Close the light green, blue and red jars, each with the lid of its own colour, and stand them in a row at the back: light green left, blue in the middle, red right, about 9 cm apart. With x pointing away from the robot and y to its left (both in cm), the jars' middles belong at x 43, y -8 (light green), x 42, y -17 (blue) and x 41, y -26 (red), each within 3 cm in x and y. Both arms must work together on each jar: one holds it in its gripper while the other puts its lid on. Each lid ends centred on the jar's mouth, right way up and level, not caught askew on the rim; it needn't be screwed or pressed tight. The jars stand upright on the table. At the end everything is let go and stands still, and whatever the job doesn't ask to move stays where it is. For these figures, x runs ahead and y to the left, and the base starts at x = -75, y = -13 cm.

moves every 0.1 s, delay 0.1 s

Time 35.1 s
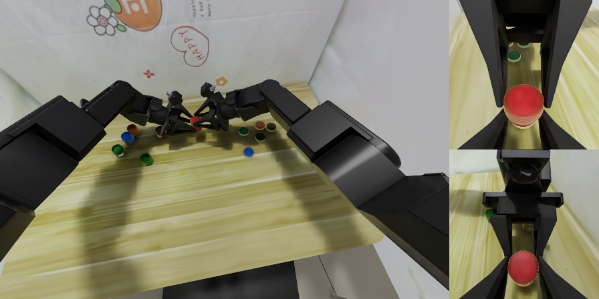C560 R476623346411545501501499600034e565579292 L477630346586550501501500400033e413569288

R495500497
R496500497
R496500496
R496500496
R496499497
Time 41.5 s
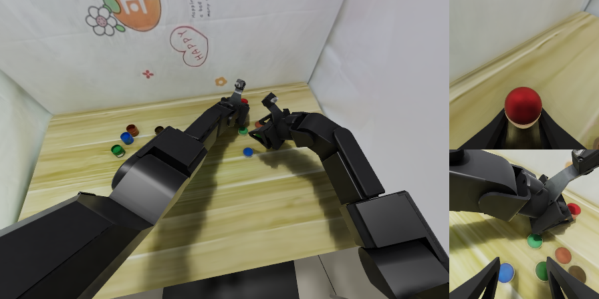C560 R522624340438562548561501579054e588601249 L517644380542556571587498450033e458587286

R517503501500503497500 L497505498499501503490
R516503501500502498500 L498504498
R516503500499502498500 L497504498
R514503500499502498500 L498503498
R506501500 L498502499
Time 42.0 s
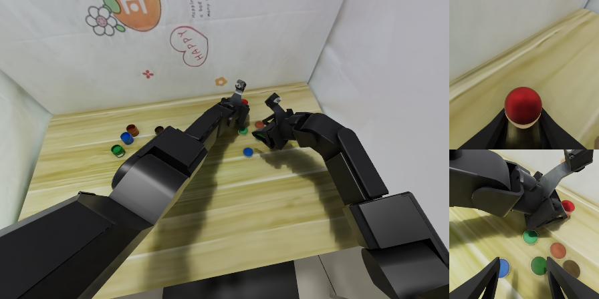C560 R526625341440563549563500578054e589601249 L517645380542557571586499450033e458587286

L498502499
L498501500
hold
R502499500
hold
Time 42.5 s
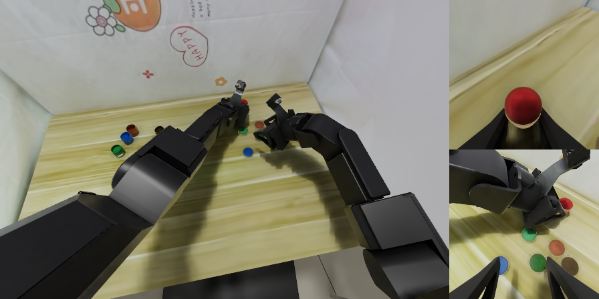C560 R526626341440564549563500578054e589601249 L517645380542557571586499449033e458587286

hold
hold
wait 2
L500499499500500500504
L500498499
L500498499500500500518
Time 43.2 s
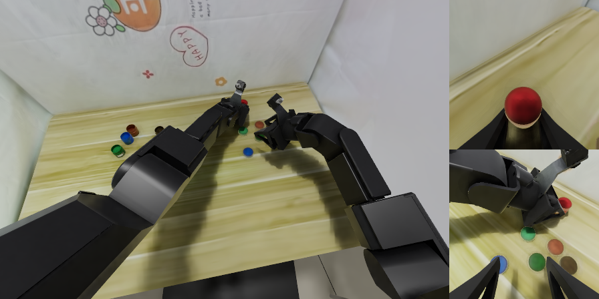C560 R527626341440564549563500578054e590601248 L517645380542557571586499449033e458587286

L501497499500500500518
L500497500501500500513
L501497500
L501497500
L500497500
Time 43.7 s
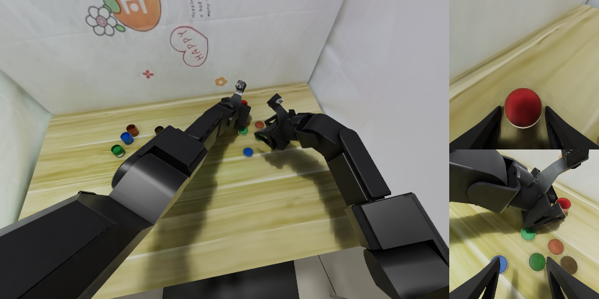C560 R527626341440564549563500578054e590601248 L517645380541558570586500449050e458587285

hold
R499500502 L498491496
R497502503 L495482492
R496504505 L492470490
R494506507 L490461490
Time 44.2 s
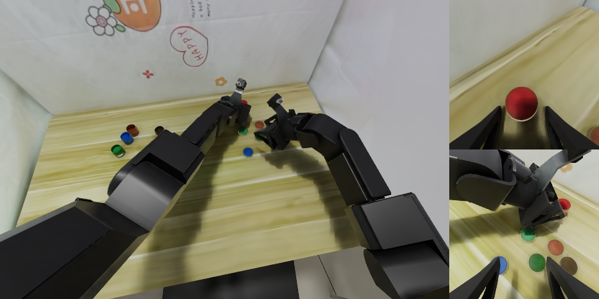C560 R527626341440563549563500577054e590601248 L516642377541559569586501449050e455590282

R494504507 L492464494503499497500
R493502507 L484475492503498496500
R490499509501498500500 L473487488501497497500e473508481
R488499510 L461495483500496498500e467510476
R489497509 L472498489
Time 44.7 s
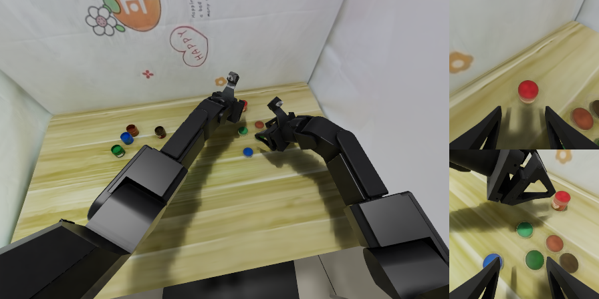C560 R528630342441564549564500577054e589601249 L504632371539558572587501451050e445596272

R489497507501498501495 L480495488502498498500
R488498507501498500495 L478493487501497497500
R488499509 L464496483501496498500
R488497508 L467499490500496499500
R489498508 L471496490501496498500
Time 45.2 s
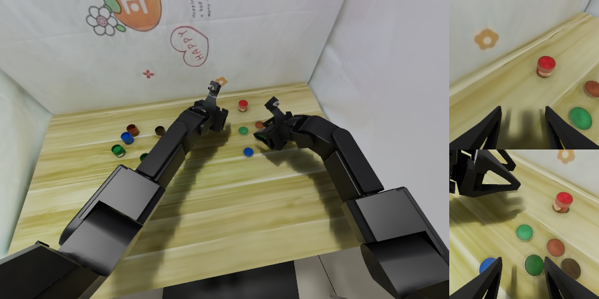C560 R526632344441564549563500577049e588600251 L492633363537557573589501454050e434599262

R489499508 L471493489502496498500
R488499509 L464496483501496498500
R488497508 L469499489500497499500
R489497508 L471496490501497499500
R488498508 L470493489501497498500
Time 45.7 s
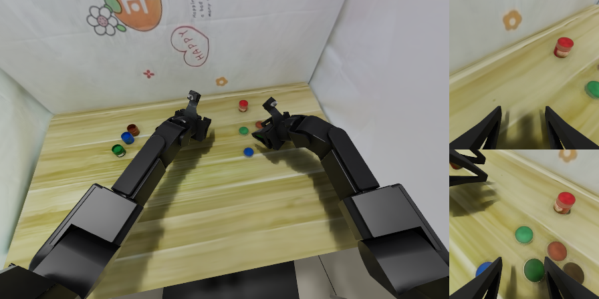C560 R526633345441564549563500577049e587600253 L481633357535556575590501457050e425600252

R488500508 L462496483501496498500
R488498507 L468499488500496499500
R489498508 L472497489501496499500
R489498509 L471493489502497498500
R489499508 L462496484501496499500
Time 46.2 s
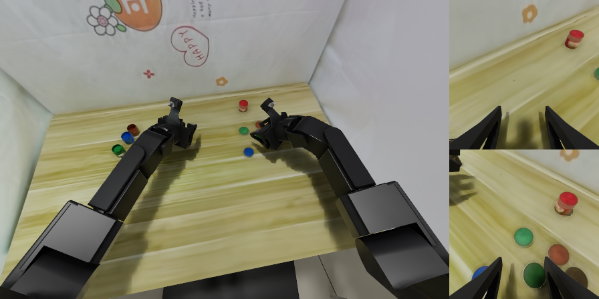C560 R525635346441564549563500577049e587600254 L469632350534554577592500460050e417599244

R489498507 L467499489500496500500
R488498507 L472496489501497499500
R488498508 L470493488502497498500
R488498508 L460496484501496499500
R489497507 L468499489500496500500
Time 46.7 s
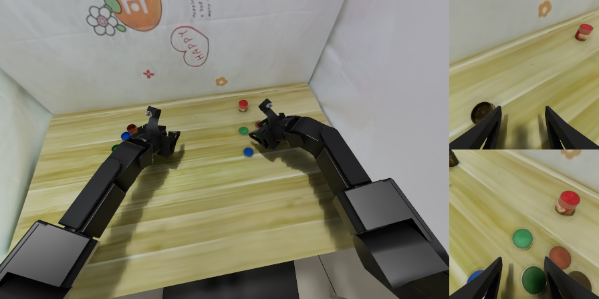C560 R524638347441564548563500577049e586600256 L453633342530553579593500465050e409597234

R489497507 L472496490501496499500
R488497507 L470494488502496498500
R488498508 L460497482501496500500
R488496507 L468498488500497500500
R489496507 L472496489501497500500
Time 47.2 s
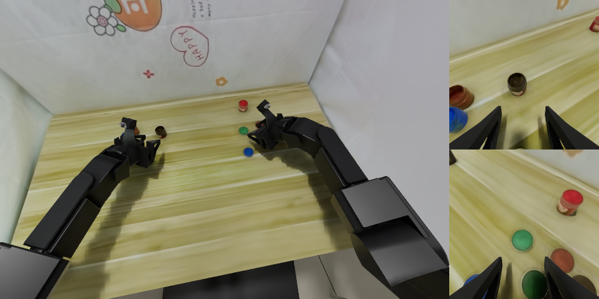C560 R523639348441565548563500577049e585600257 L440634335526553580595501469050e402592224

R489496507 L470493489502496499500e492492481
R488498507 L460497483501496499500e488488476
R488496507 L469498488501496499500
R488496507 L469499489500496500500
R489496507 L467499487501496499500
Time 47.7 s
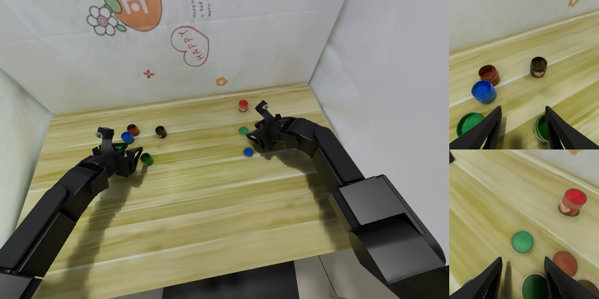C560 R522640349441564548563500577049e584600258 L429633329525550583596499471050e397588216

R489497507 L458501482500496501500
R488496507 L467502488499496501500
R488496507 L471508493
R488496508 L473511497
R489497507 L467516495
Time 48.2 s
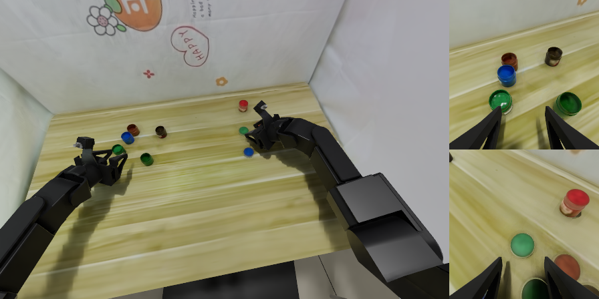C560 R521642350441564548563500577049e583599259 L417635323524549584596500473050e393584212

R489496506 L472511497499497500500
R489495506 L484509503
R489495507 L492507509
R488495507 L496506512
R489494507 L501503515
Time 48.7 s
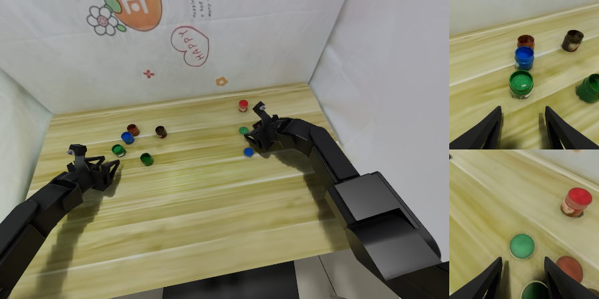C560 R521643350441565548563500577049e583599259 L410640323521551583597500475050e392583213

R489494506 L504505511
R490494506 L504506509
R489494506 L503505509
R489495506 L503504510
R489494506 L503503509
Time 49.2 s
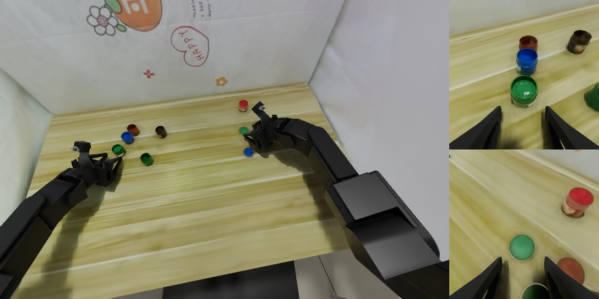C560 R520643350441565548563500577049e582599260 L411643326521551583597500475050e393584217

R490494506 L503501506
R490493506 L503500505
R490493506 L502499505
R490493506 L502499505
R492493505 L503498505
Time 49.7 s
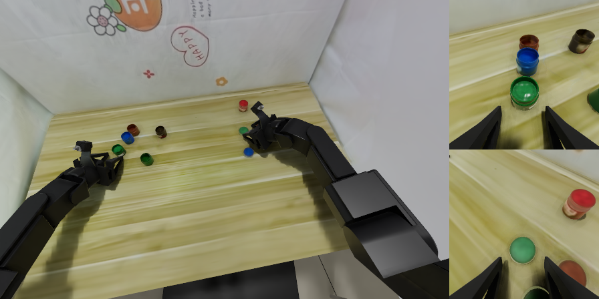C560 R518643351440564548563500578049e582599261 L411644327521551583597500475050e393585218

R497497502 L503498505
L502498503
hold
hold
hold
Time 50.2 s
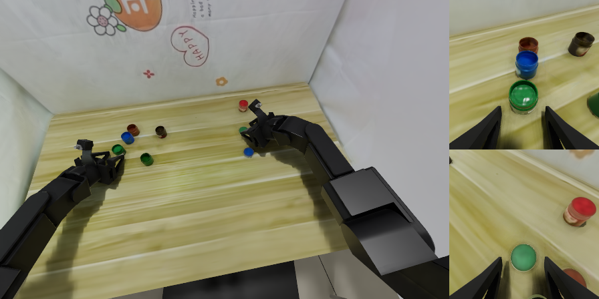C560 R518642352440564548562499578049e581599262 L411644328521550584597500475050e394586219

hold
R499500501 L501501503
R498502502 L502503506
R496505503 L503505509
R495506504 L503506510
R495506504 L501504506
R496507504 L500502502
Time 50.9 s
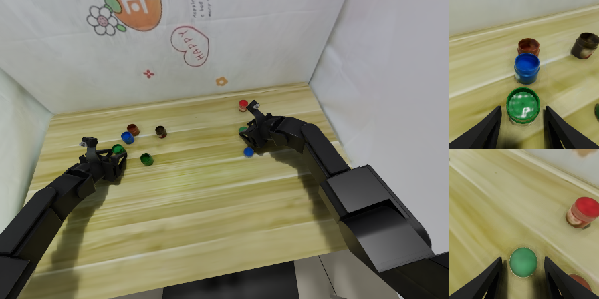C560 R516645353440564548562499578049e580598263 L412646332521550584597500475050e395587222

R498504502
hold
R500499500500500500475 L500499499500500500473
R500499500500500500475 L500499499500500500473
R500499500500500500487 L500499499500500500484
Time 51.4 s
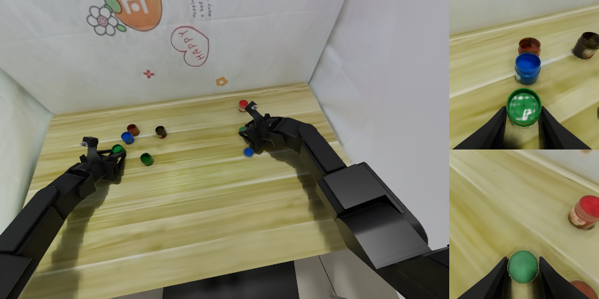C560 R515646354440564548562499578035e579598265 L412646332521550584597500476034e395587222

R500499500500500500490 L500499499500500500490
R500498500500500500490 L500499499500500500490
R500499500500500500490 L500499499500500500490
R500492500 L500488499
R500485500 L500478499
R498476500501498501490 L504463502501503500490
R495468499502496503490 L502454502502505501490
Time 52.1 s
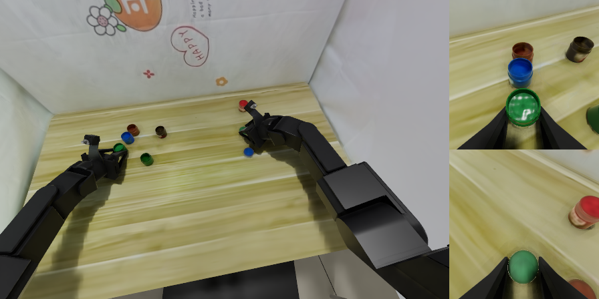C560 R515644353441566547561499579035e579598265 L415643332523551583597498474034e395587222

R493468499503494504490 L510463507503511501490
R491470500504491505490 L522480508503517500490
R493474501503490504490 L526494511501518500490
R495476503504490503490 L524496513500518501490
R493481500503490503490 L521497512500518502490
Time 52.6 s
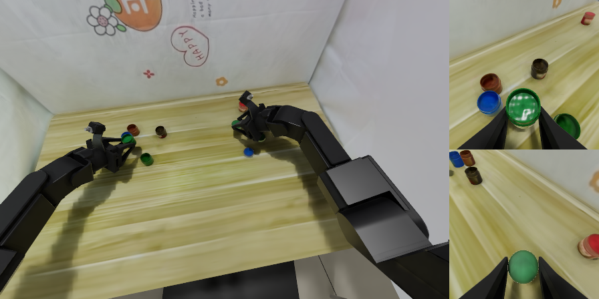C560 R508632351430560539548500588035e579596267 L427633334545549575586498450034e391583227

R492484497502490503490 L521498512500517502490
R492486497501490503490 L521499512500517502490
R493485498501489503490 L522499512500517501490
R493485499501490503490 L524499512500517501490
R493485500501490503490 L527499512500517501490
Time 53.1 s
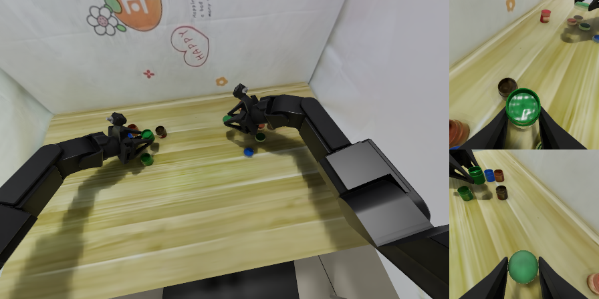C560 R500623349419553524527499596035e580591275 L442633338568550553562500421034e392580246

R491486498500490503490 L530499512500518500490
R490485498500490503490 L529499513500518500490
R488484497500489504490 L528498514500517500490
R485484497500489504490 L529499513500517500490
R482488498500490503490 L529499512499517500490
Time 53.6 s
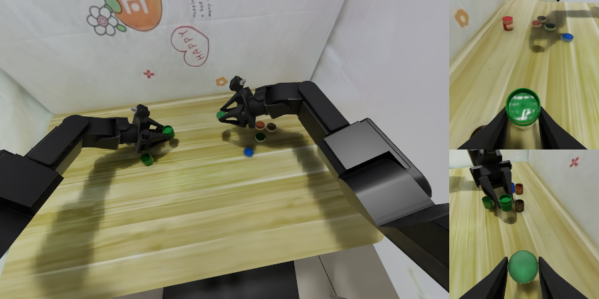C560 R494616347412547507508499600035e578585284 L459633341582550527530501405034e398576266

R480492498500491502490 L529499513499517500490
R487498499499495501490 L516498511500510500490
R491502499 L514497509499507500490
R495505499 L514498504499508500490
R494505498 L516500505499508502490
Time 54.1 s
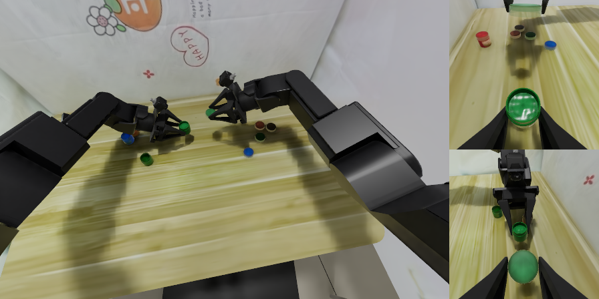C560 R488615346411545500500499600035e574581289 L468634344586550508509500400034e407571282

R493503498 L518494508501507500490
R494502499 L512493506501504500490
R495502500e498495504 L505495503
R495502500e499494505 L505494502
R497501500 L508491503
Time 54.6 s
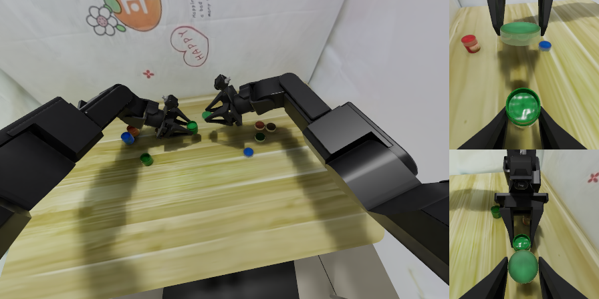C560 R485617346411546500499499600035e572581290 L474633345586552501501500400034e412568288

R498499501 L510489503
R497499501 L512489503500501497490
R496499500 L510490503501501497490e503497503
R497498500 L506494503
R499498500 L502494503
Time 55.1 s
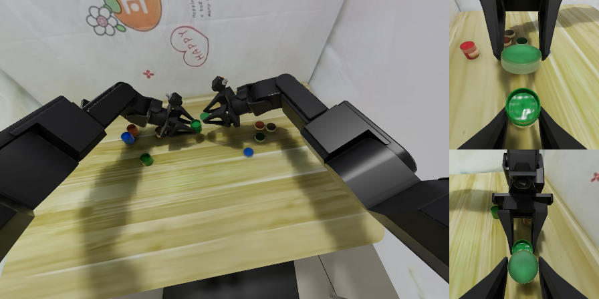C560 R484617345411545499499500600035e572580291 L477631345587550500500500400034e413568288

R500498501 L500494503
R500498501 L500493503
R500498501 L500493503
R500498501 L500495503
L500496502
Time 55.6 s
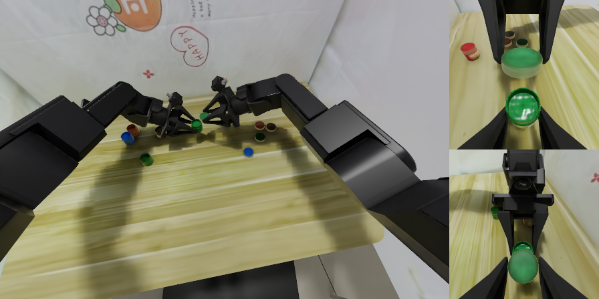C560 R484617346411545500499500600035e572580291 L478630345587550500500500400034e413568288

L500497501
L500498501
L499498501
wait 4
R494503500
R488507500
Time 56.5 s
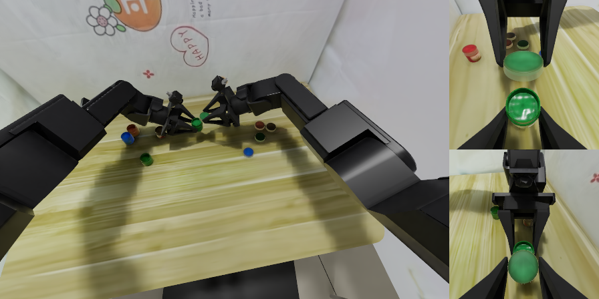C560 R483618346411545500500499600035e571580291 L478630346587550500500500400034e413568288

R487510498
R490510497
R495510497
R497508496
R496505496
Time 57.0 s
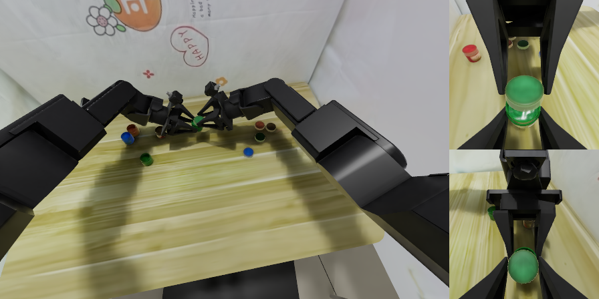C560 R479622345411545500500499600035e567579292 L478630346587550501500500400034e413568288

R495504495
R493504495
R494504495
R495504496
R494503498
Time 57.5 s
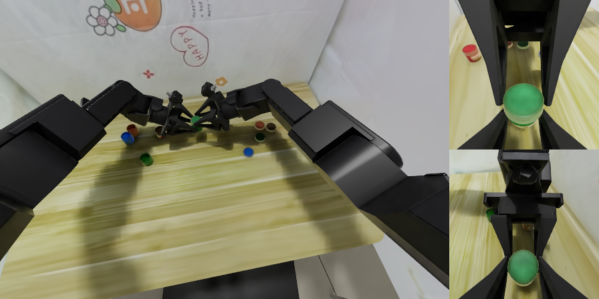C560 R477622346411545501500499600035e566579292 L478630346587550500500500400034e413568288

R494501498
R495500497
R497499497 L502499500
R497499497 L502499500
R497499497 L502499500
R497499497
R497499497
R497499497
R497499497
R498500497
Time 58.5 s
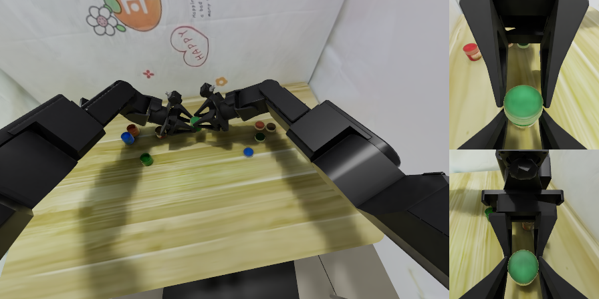C560 R476623346411546501501499600035e565579293 L477630346587550501501500400034e413568288

R498499498
R498498499
R498498499
R498499498
R498499499
R499498499
R499498499
R499498499
R499498500
R499498500
R499499499500499494490
R500501499500499487490
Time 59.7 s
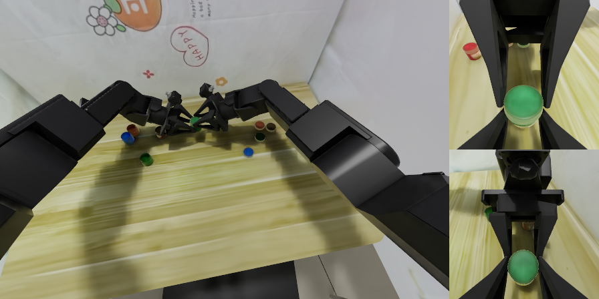C560 R476623346412548500500499600035e565579293 L477630346586550501501500400034e413568288

R501498502500500487490 L501497501
R502499503500501487490 L501497500
R502498503500501493520 L500497501
R502497503500501500520 L500497500
R504498504500501501514 L500497500
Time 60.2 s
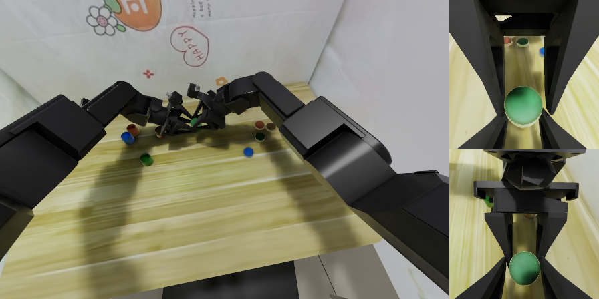C560 R475624345424565498497499600052e561579293 L477630346586550502501501400034e413568288

R506500506 L499499498
R507501505 L499499498
R507501505 L500499498
R507501505
R511492504
R514483504
R521473505
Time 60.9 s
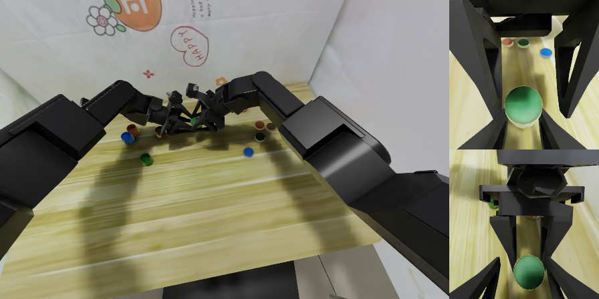C560 R475621345424565498497500600053e563580292 L478629346587550501500501400034e413568288

R529472504 L497502500
R528483498501506501500 L495503505499494501490
R522495492501509500500 L495503510499490502490
R519501480500511501500 L494503514499484501490
R522500479500513501500 L494506514499482500490
